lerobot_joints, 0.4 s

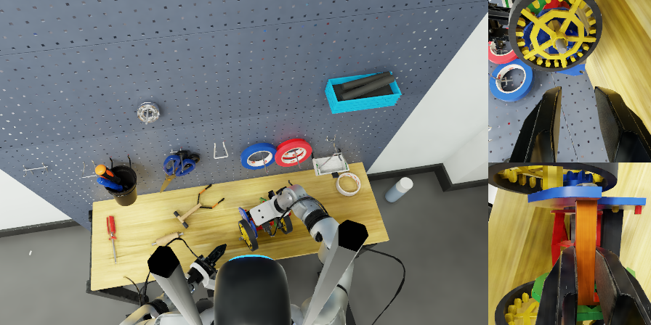R joints -68 -34 64 42 4 -12 60, 308 -63 108, -6 44 -90, 90 42 14, 13. L joints -9 46 -53 6 70 6 28, 224 65 87, 70 -66 -25, -6 30 -95, 26. Camera 6 17 1128, 43 -3 -90, -4 -100 1
{"right_j1.pos": -67.5, "right_j2.pos": -33.6, "right_j3.pos": 64.1, "right_j4.pos": 41.8, "right_j5.pos": 4.2, "right_j6.pos": -11.7, "right_j7.pos": 60.5, "right_grip.pos": 16, "left_j1.pos": -8.9, "left_j2.pos": 46.1, "left_j3.pos": -53.0, "left_j4.pos": 6.4, "left_j5.pos": 69.9, "left_j6.pos": 6.3, "left_j7.pos": 27.8, "left_grip.pos": 31}

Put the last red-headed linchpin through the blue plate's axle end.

{"right_j1.pos": -67.5, "right_j2.pos": -33.6, "right_j3.pos": 64.1, "right_j4.pos": 41.8, "right_j5.pos": 4.2, "right_j6.pos": -11.6, "right_j7.pos": 60.5, "right_grip.pos": 0, "left_j1.pos": -3.7, "left_j2.pos": 61.9, "left_j3.pos": -47.7, "left_j4.pos": -15.0, "left_j5.pos": 62.4, "left_j6.pos": 10.8, "left_j7.pos": 2.4, "left_grip.pos": 32}
